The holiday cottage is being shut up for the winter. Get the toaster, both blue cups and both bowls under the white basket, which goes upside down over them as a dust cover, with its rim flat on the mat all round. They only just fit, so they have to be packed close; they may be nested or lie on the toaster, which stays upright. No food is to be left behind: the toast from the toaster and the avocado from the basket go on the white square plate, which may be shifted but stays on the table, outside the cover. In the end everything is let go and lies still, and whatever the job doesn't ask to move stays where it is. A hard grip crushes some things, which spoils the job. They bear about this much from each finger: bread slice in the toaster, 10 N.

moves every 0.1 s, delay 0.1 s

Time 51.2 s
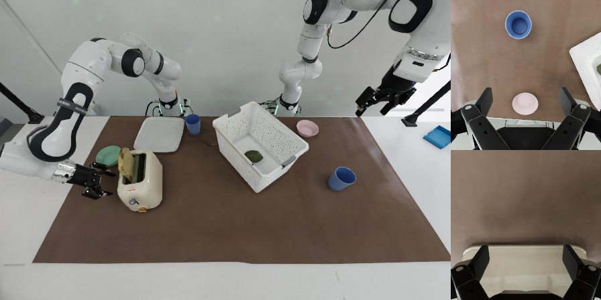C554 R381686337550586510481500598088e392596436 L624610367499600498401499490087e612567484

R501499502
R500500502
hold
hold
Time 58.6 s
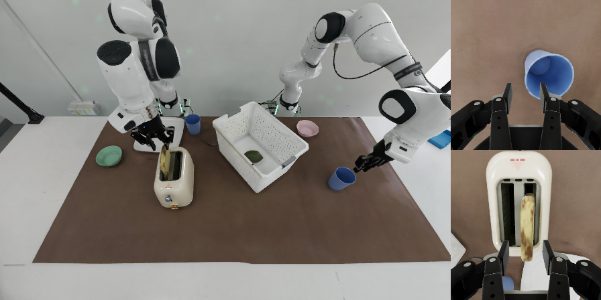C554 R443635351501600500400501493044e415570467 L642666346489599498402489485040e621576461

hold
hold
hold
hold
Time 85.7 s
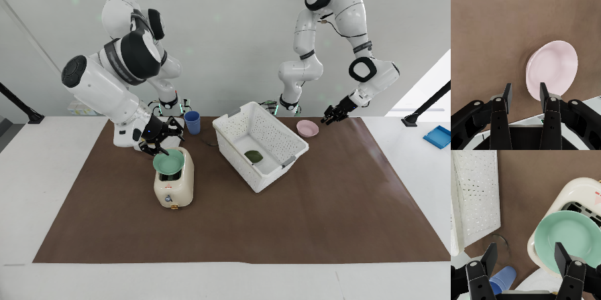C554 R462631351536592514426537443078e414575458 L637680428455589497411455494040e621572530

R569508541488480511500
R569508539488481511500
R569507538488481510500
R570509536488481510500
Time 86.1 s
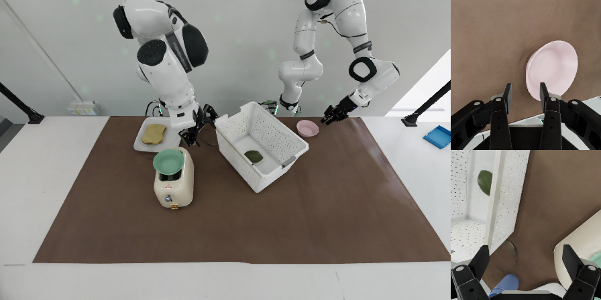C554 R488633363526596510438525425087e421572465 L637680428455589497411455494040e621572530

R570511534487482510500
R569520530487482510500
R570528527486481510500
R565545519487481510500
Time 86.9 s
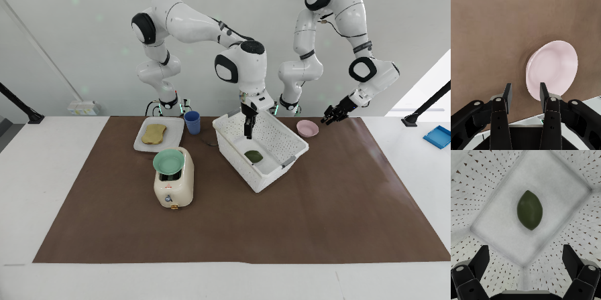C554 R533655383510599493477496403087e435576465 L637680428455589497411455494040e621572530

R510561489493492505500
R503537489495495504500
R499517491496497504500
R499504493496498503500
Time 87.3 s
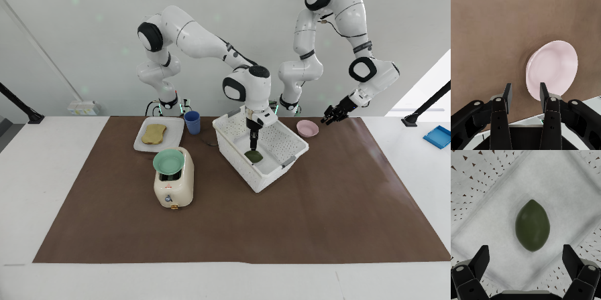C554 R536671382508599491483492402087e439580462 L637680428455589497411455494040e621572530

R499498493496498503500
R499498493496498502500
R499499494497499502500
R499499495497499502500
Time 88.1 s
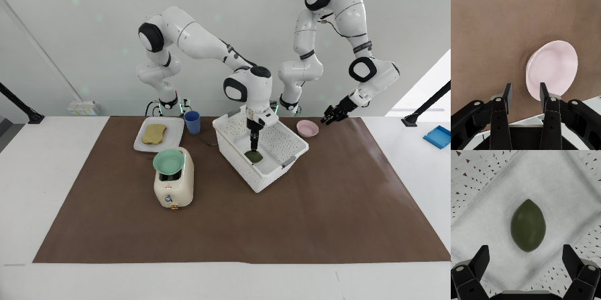C554 R536671380506599487485488402087e440580462 L637680428455589497411455494040e621572530

hold
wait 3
R501512499 L495509501
R502523497 L489518501
R503537495 L485526501
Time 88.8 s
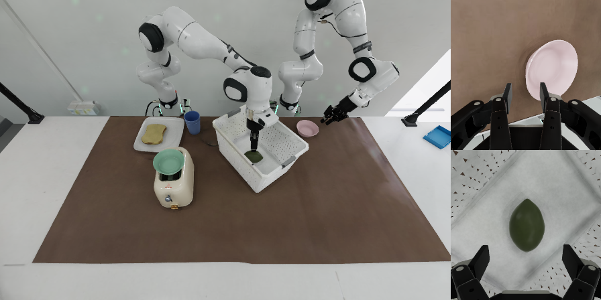C554 R535672380506599487485488402087e440581461 L637682429455589498411455494040e621572530

R504547494 L483531498
R504550495 L485528496
R504548495 L486525494
R503538497 L492517493
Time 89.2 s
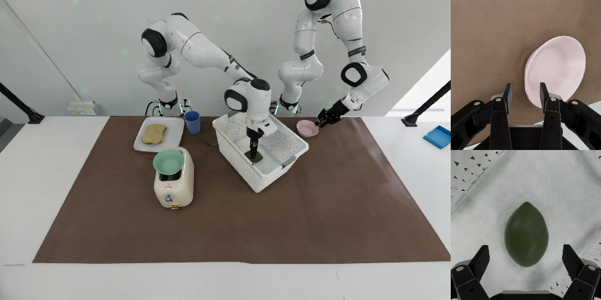C554 R536683378505599487485488402087e442584458 L633688430455589497411455494040e621572530

R503529497 L496512493
R502517499 L500508492
R501508500 L501506492
R500503500500501499460 L501506492501500500460
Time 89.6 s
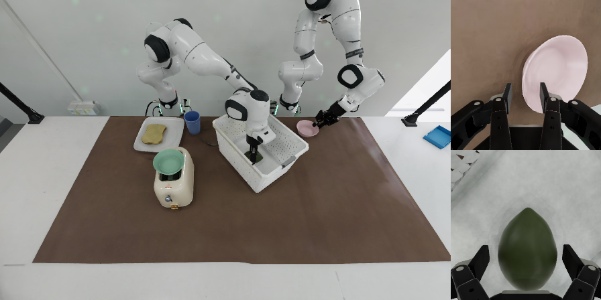C554 R537692377505599488485489402087e444587455 L631690430455589496411455495040e622572530

R500501500500501499460 L501506492501500500460
R500501500500501499460 L501506493501500500461
R500501500500501499460 L502505495501500500476
R500502501500501499460 L503502497501500500491
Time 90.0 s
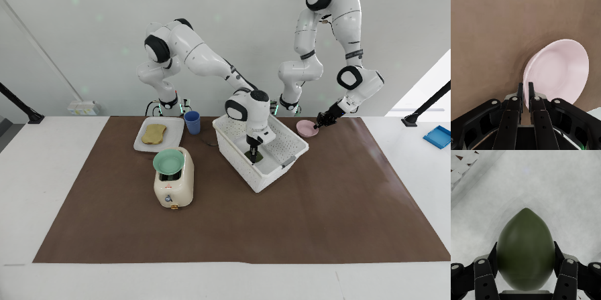C554 R537692377505599488485489402061e445587455 L630691429455589496411455494007e622571528

R500502501500501499460 L505500499
R499502501500500500460 L505500499
R499502501 L505500500
R499502501 L504500500
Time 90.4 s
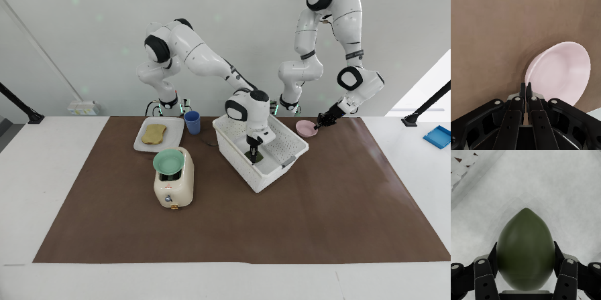C554 R537692377506599487484488402061e445587455 L630692428455589496411454494004e622571527

R499502501 L504500500
R499502501 L504500500
R499502501 L504500500
R499490501 L502488500
R498479501 L499477500
R495462503500502500490 L490458497
R491445504500505500490 L480441495501499500497
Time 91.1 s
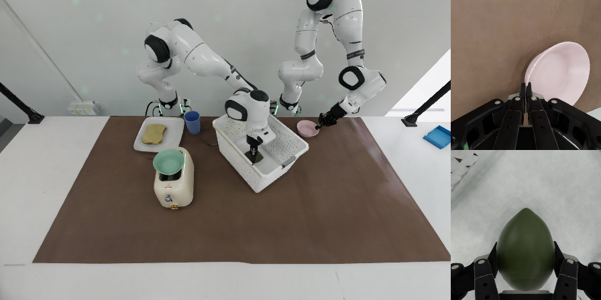C554 R537692377506599487484488402061e444587455 L631690427455589497411455495004e622571527

R484423507501509500490 L469422492
R478408511501512500490 L461410490499495501497
R471400515502515499490 L453404489498495501497
R466398518502517499490 L449405490498494501497
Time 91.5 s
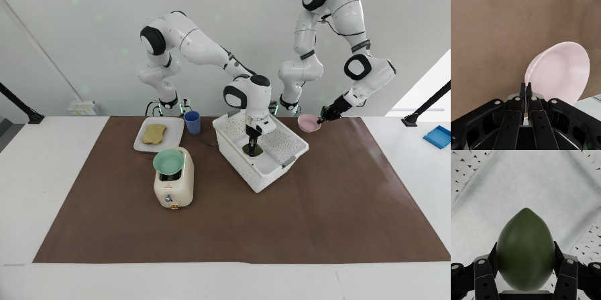C554 R533674377504599485476486404061e440581461 L625672422455589498411455494004e620572531

R456405523503520498490 L443412489499494500497
R448412526503522498490 L439418487500494500497e494507516
R436427530503524498490 L433429484501494500497e494502505
R425440535502526498490 L429438481501494500497
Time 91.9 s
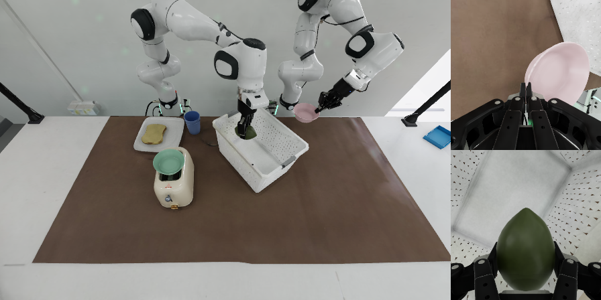C554 R521647381501599485457486411061e431572472 L608647415455589495411454492004e619574536

R416458540502527498490 L424450478502494500497
R409472545502528498490 L421461475503494500497
R406487548502527498490 L419474470503494500497
R405498550502527498490 L418483464502493499497
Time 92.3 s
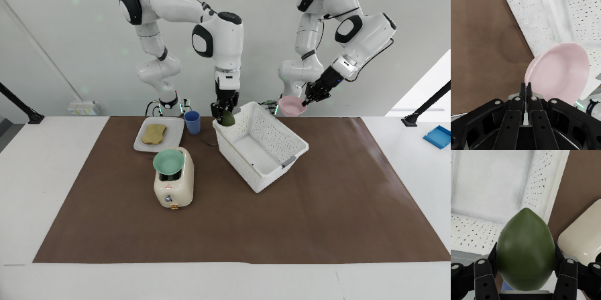C554 R494634389496599485432487428061e418565489 L581631407454589492412454489004e617572531

R406506550501526498490 L417491462502493499497
R408510550501526497490 L416495462502493499497
R411515549500526497490 L415496462502493500497
R413518547499526496490 L415496462502493500497
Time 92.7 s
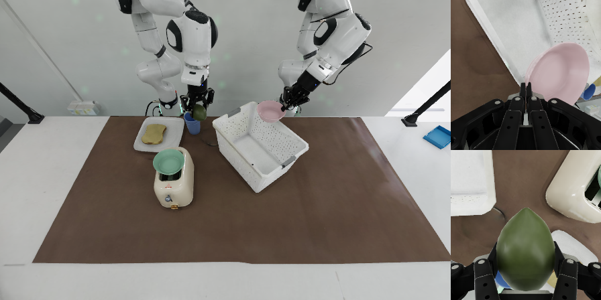C554 R466639399491599488415486449061e407564507 L556631395456589491412455485004e613568517

R418526544499527496490 L414495461502493500497
R422533542498527496490 L414494461501493501497
R432546538498527496490 L413494460501493501497
R439556534497527496490 L414494460501493500497
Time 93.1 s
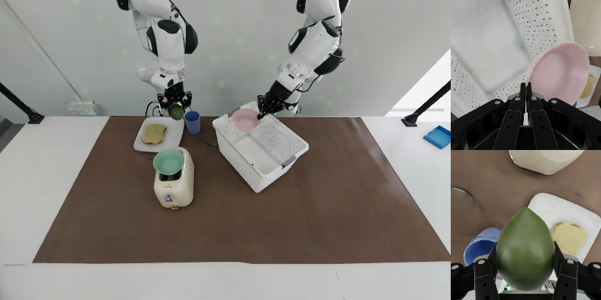C554 R441650410488599492404487475061e401567522 L529632384455589490413454482004e607566500

R454564527497524497490 L416495459501493499497
R466568521497521498490 L417495457500493499497
R480560514497517499490 L416496456500493499497
R488551508497513499490 L416496455500493499497
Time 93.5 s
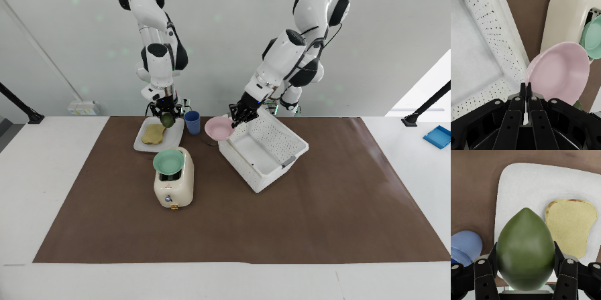C554 R429670416488599494401488496061e401569529 L507634375455589489414454478004e599568483

R495528502498508500490 L415497455500493499497
R498511498499504500490 L414498454499493500497
R500499494 L417499455499493500497
R501494493 L422499457500494500497
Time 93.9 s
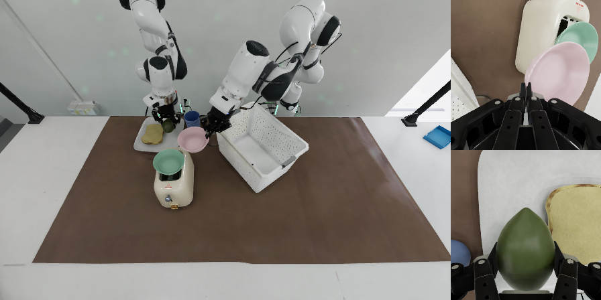C554 R427681419489599493401489504061e402569528 L481638364456589488415454475004e587578464

R501494493 L436497462500494499497
R501494493 L449495464500494499497
R502494494 L470489473499494499497
R502496495 L487484480499495499497
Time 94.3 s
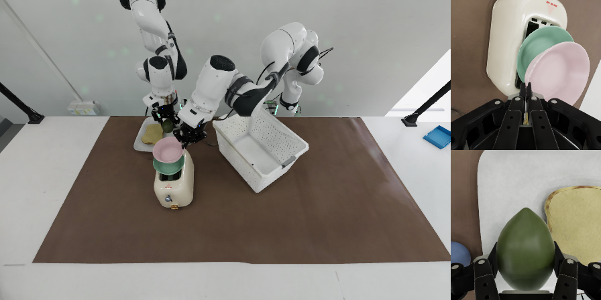C554 R426680418489599492401489505061e402569528 L460643356456589488415454474004e573595450

R502498498 L501481486499495499497
L508478491499495499497
L511478494499495498497
R501500502 L511479496499495498497
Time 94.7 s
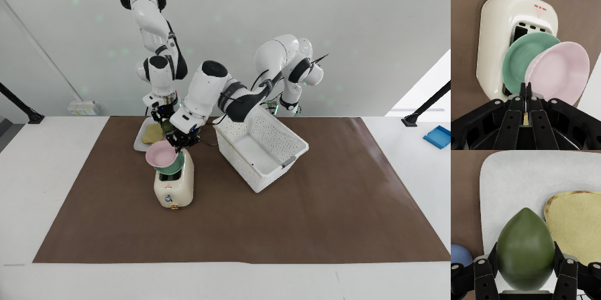C554 R427679417488599492401489505061e403568528 L456643352455589488416454473004e567604446

R501500502 L509483498499496498497
R501499502 L505489500499497499497
L503496502
L502499503
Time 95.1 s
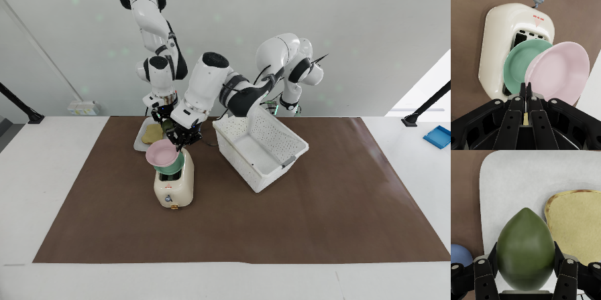C554 R427680417488599493401489506061e403568527 L458638351457589485416454470004e567604446

L502501503
L502502503
L502502503
L502502502
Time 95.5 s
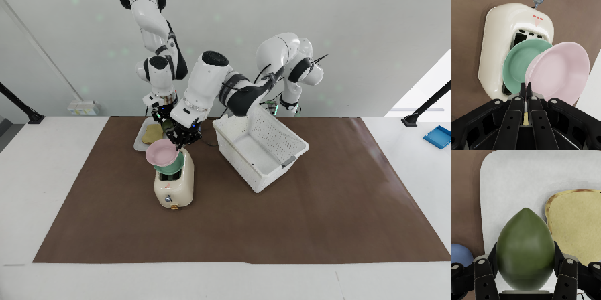C554 R427680417489599493401489506061e403568527 L458638351457589485416455470004e568603446

L502501501
hold
hold
L501500498
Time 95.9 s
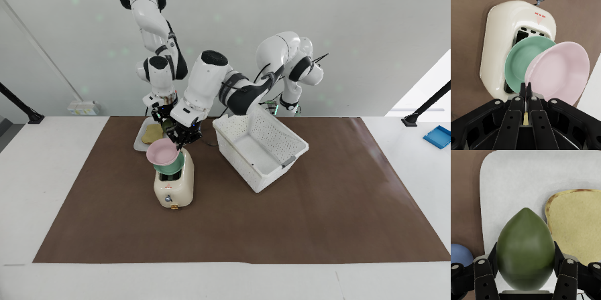C554 R427680417489599493401489506061e403568527 L458638352458589485416455470004e568602447

L500500497
L499500497
L499500498
L498500499
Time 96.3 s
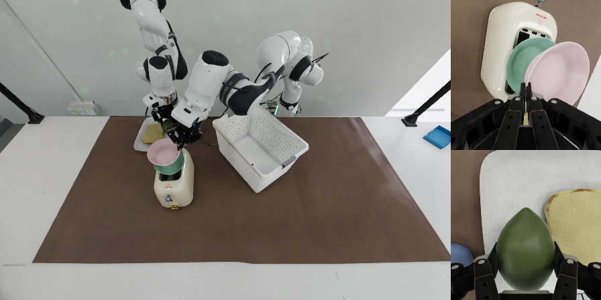C554 R427680417489599493401489506061e403568527 L459638352458589485416455470004e568602447

hold
hold
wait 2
R500508500 L501510499
R499516500 L502520499501500501497
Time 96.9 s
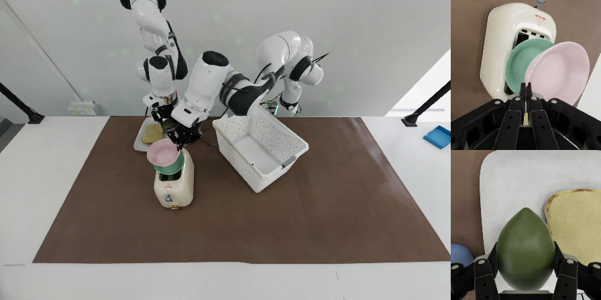C554 R427680417489599493401489506061e403568527 L458639351458589484416455470004e568602447

R499524500 L503526499
R500532499 L503526501
R500532498 L503520503
R499528497 L502513505
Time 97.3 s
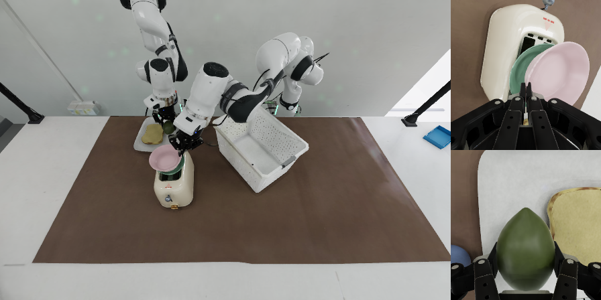C554 R427683418489599493401489505061e404568526 L459646350458589484416455469004e569601446

R499523496 L501505505
R498519496 L501501505502502501497
R498514496 L501498504502502501497
R497512496 L500498504502502502497
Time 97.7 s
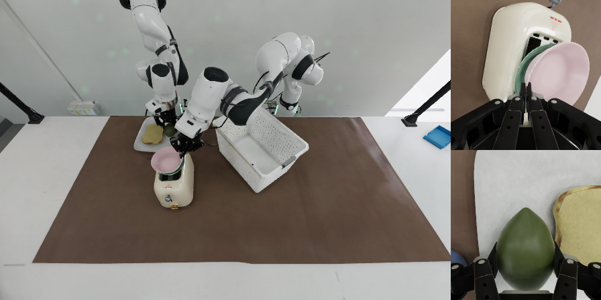C554 R427688418490599494401490504061e405567522 L459649350458589484416455469004e570600447

R497509496 L500498504502502502497
R497509496 L500498504502502502497
R497509496499502501517 L499498504501502502517
R497509496499501501517 L499499503501502501517
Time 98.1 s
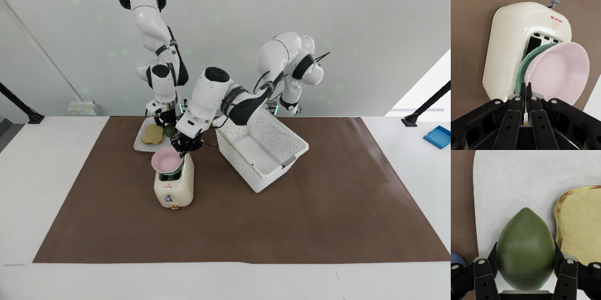C554 R427689418490599493401490504061e405566522 L459649350458589485416455469004e570600447

R497508497499501502517 L499499502501502501517
R498506498500501502511 L499500501500501500506
R498503499
hold
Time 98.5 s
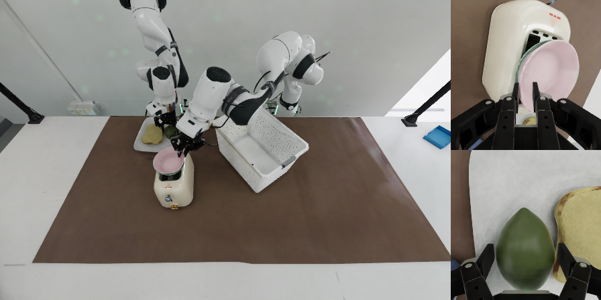C554 R427691417489599493401489506077e406566520 L459648351457589486416454470020e571600447

R499498499
R499497498
R500497499
R500497499
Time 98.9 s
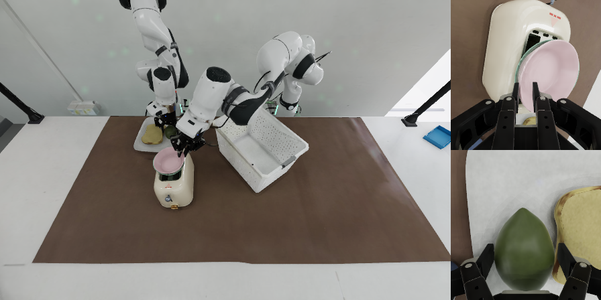C554 R427691417488599493401488506077e406566519 L459648351457589486416454470020e571600447

R500498499
hold
hold
hold
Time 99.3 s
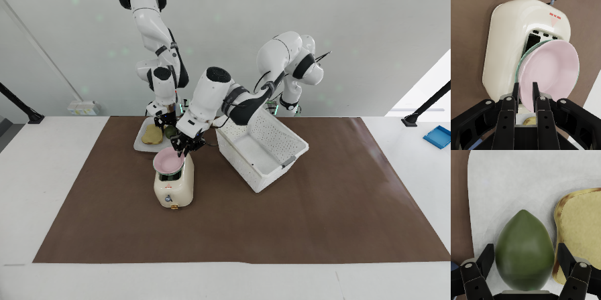C554 R427691417488599493401488506077e406566519 L459648351457589486416454470020e571599447

hold
R501488502 L504491501
R502478503 L509481503
R504464504 L523474508499503499500
R506453505 L537469513498505499500
R508443508499493499500 L558470521496511497480
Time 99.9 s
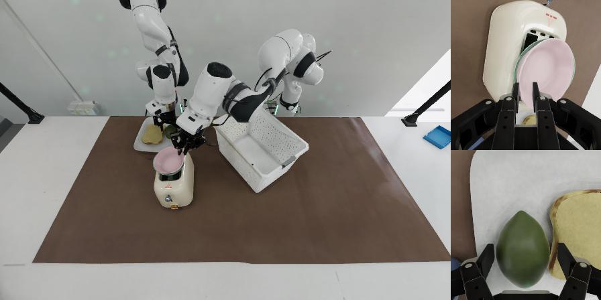C554 R427686416487599495401487506077e406566521 L461644351456589485416454472020e573597448

R512437511499487498500 L575473529494516496480
R529438520501475497462 L587475536491520495481
R546441528503466497462 L592478540489522495495
R567456538504459496465 L594480542488523494500
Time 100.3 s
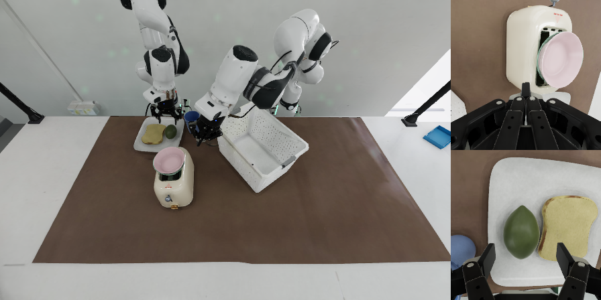C554 R431667417484599493402484489059e401569529 L483634357457589487410456494001e586581460

R581470545506455496481 L593482543487524494500
R582487546506457496500 L591482542486525495500
R577498544506460497500 L590482541486526495500
R560508536506468498500 L591482541486527494500
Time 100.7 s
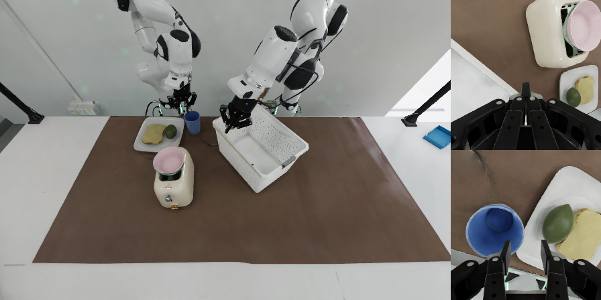C554 R451660427488599490413485454040e395571531 L506629366458590487410462521001e598570476

R548514528506475498500 L590480540485527494500
R532513517506484497500 L588479540485527495500
R522511509505490497500 L586479540486527495500
R514507506505494496500 L586481540486527496500
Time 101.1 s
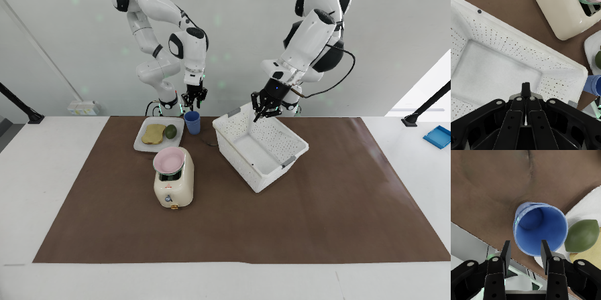C554 R463662434489599490425485435040e393570529 L533624376461591486419473552001e606566496

R512504505504496496500 L584482540486527496500
R512502506504497496500 L583486539486527496500
R511502506504497496500 L582489539487526496500e516511558
R509502504503497497500 L578495536487524496500e514513552
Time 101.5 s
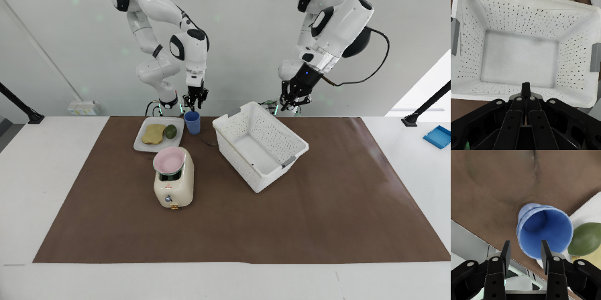C554 R464663434490599491426487434040e393570528 L560620387462591485436485576001e612567514

R506502503502498498500 L575499533488521496500
R504501502 L562503528490517496500
L552505523492513496500
L532503515494508496500
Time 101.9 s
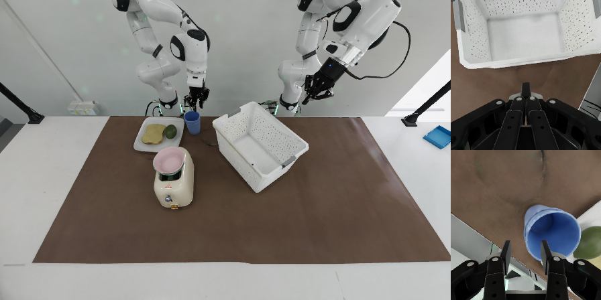C554 R466663435492599493428489432040e394569527 L583621396459590484455496589001e616570526

L518500508496504497500
L509497504498502497500
L507495501498501497500
L507494500498500497500
